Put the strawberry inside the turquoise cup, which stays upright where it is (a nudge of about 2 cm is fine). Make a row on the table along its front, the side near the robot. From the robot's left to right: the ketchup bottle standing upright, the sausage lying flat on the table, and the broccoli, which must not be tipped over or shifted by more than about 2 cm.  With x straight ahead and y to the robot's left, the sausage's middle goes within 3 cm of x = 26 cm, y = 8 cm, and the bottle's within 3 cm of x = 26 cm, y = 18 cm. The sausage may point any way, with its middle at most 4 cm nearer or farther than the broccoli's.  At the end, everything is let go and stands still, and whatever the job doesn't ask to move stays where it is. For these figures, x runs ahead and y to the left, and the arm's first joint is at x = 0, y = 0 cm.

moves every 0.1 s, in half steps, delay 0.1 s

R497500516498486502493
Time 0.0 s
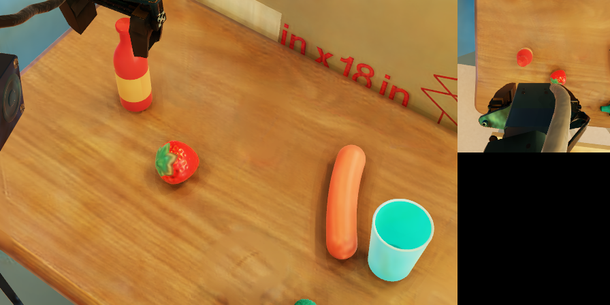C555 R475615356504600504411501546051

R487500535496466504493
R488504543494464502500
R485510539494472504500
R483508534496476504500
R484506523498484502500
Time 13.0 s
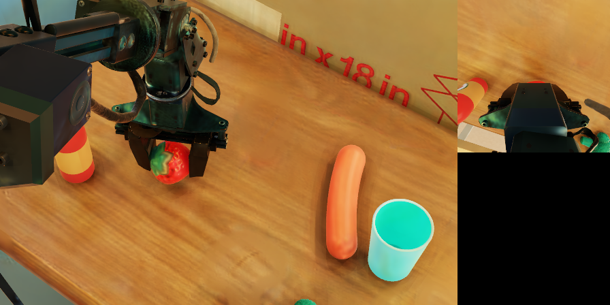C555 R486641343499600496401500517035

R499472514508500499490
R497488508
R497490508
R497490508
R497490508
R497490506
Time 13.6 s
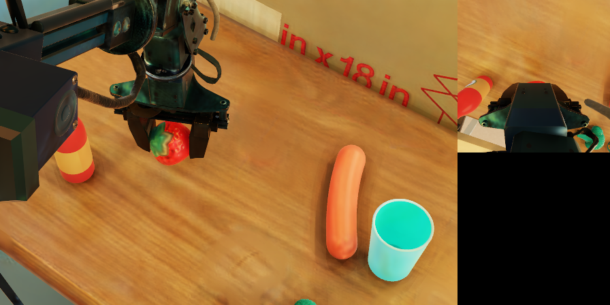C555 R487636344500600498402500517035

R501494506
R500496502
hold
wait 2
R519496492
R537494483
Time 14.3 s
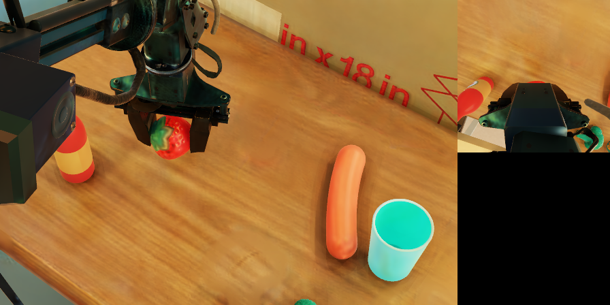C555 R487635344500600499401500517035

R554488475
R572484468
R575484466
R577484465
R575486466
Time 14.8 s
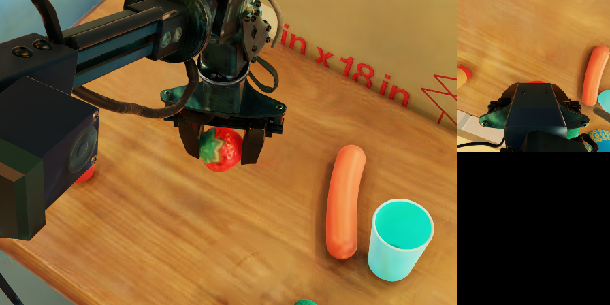C555 R499632339499600499401500515035

R575486464
R552492474
R552494474
R562492469
R571490466
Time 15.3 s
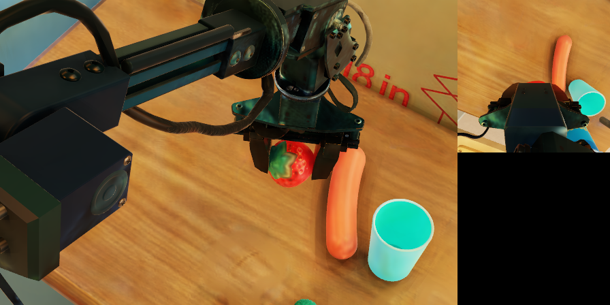C555 R513628333500600500401500515035

R552496472
R546500474
R546500474
R546500476
R540502477
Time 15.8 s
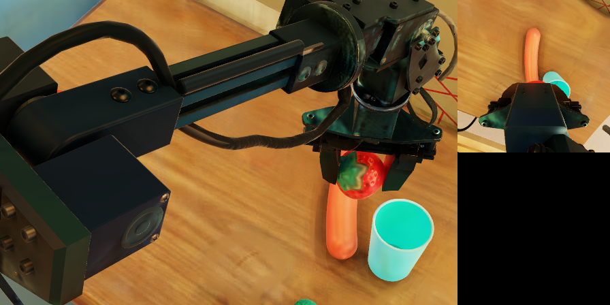C555 R525624327501600501401501516035

R532504479
R521506486
R517512489
R515518489
R513520491
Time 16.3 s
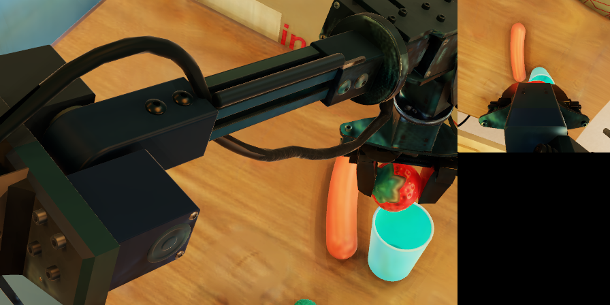C555 R531624325501600500401501517035

R513518489
R513518491
R511518491
R510514495
R508510497
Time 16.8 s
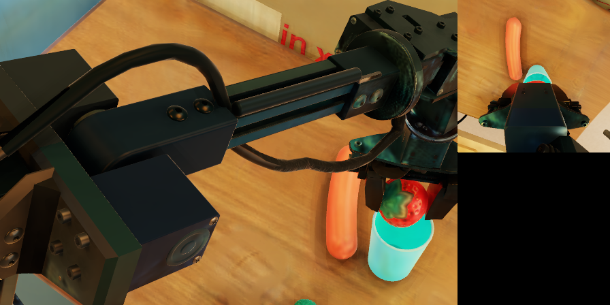C555 R532627323499600499401499517035

R506508498
R504506498
R504508496
R504506496
hold
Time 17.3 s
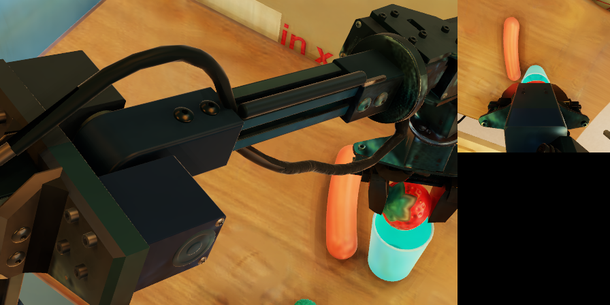C555 R533627323499600499401499517035

hold
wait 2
R498508498
R496514494
R493516493
R493516491
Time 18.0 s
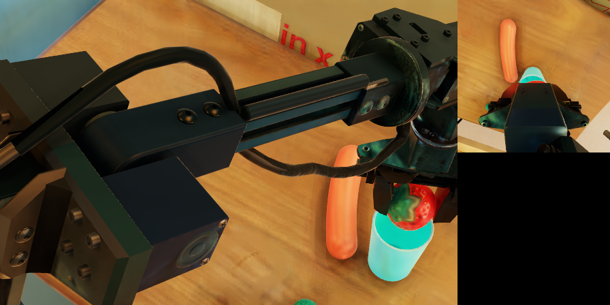C555 R534628323501600501401501517035

R495516492
R496518494
R494518497
R494514495496500502514
R496508496498500502513
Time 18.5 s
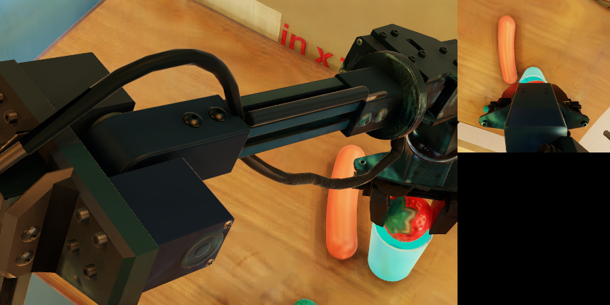C555 R534631322501600500401501517035

R496506496498500502510
R496504496
R496504496
R496504496
R496504496
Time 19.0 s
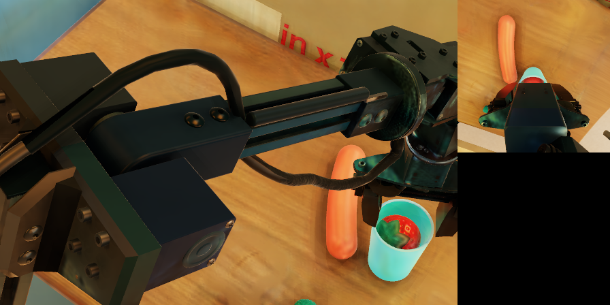C555 R534631322501600500401501517046

R496504498
hold
hold
hold
hold
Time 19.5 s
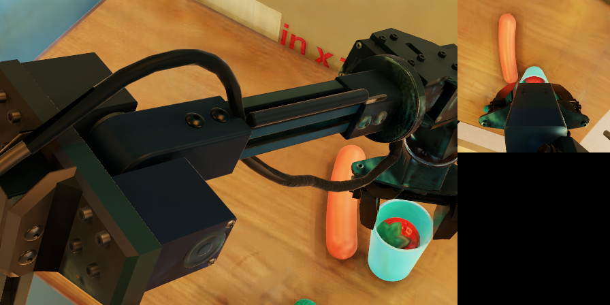C555 R534632322500600500401500517046

hold
hold
hold
hold
hold
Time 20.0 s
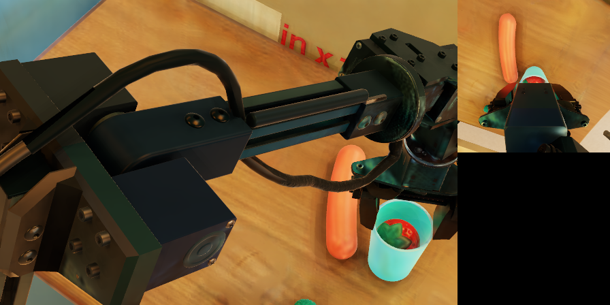C555 R533632322500600500401500517046

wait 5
R498482502
R496462504
R481446532
R467436559
R462456571503498494500
R454486578505496494500
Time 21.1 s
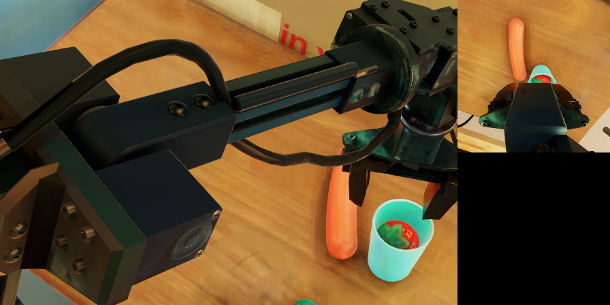C555 R530626326497600498402498520046

R468498549502496498500
R484522527
R496542518
R493550513
R489546509
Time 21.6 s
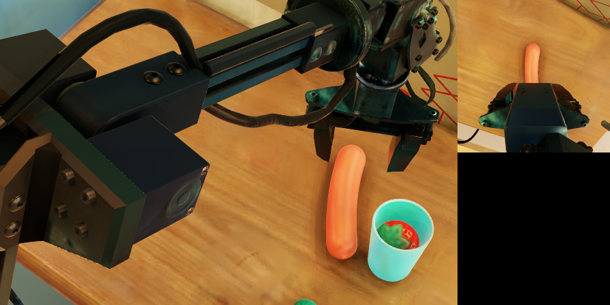C555 R525629335500600501402500519046

R493526507
R496520504
R496520504
R496522502
R496520502
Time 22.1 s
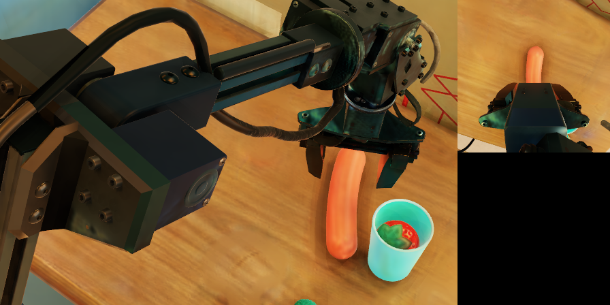C555 R524635335500600500402500519046

R496518504
R498516502
R498516502
R496516502
R496510502
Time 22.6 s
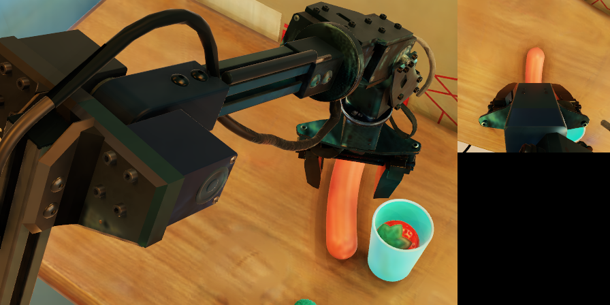C555 R524639335500600500402500519046

R496502504
R496500504
R498500504
R498500504
R498502502
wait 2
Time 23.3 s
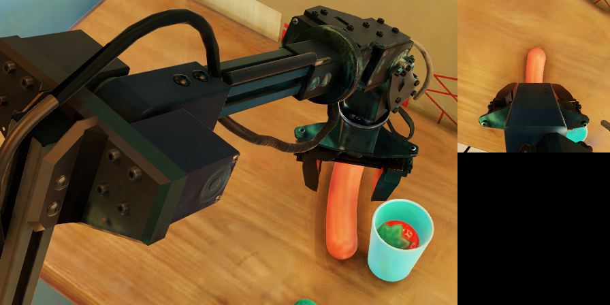C555 R524640336499600500402500519046

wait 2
R506516496
R509534491
R505542490
R503538492
R503520494500500500460
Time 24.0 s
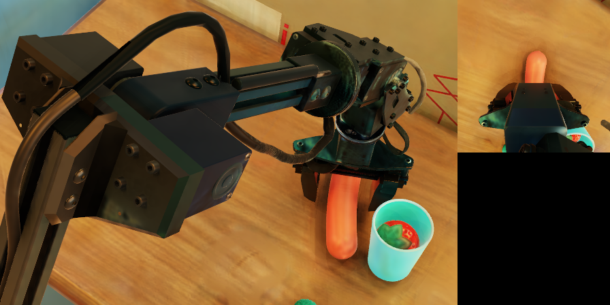C555 R524646336500600500402500519046

R502506496500500500460
R502500498500500500469
R504500498500500500476
R504500496500500500477
R502500496500500500477
R494478502
R489456507
R489440509
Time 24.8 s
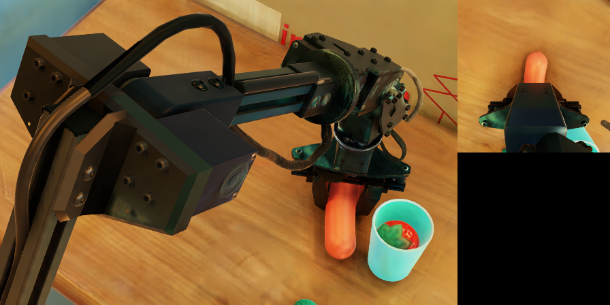C555 R524647336499600499402500519024

R495422508
R497446510
R503472512504500496490
R501488508
R501490506
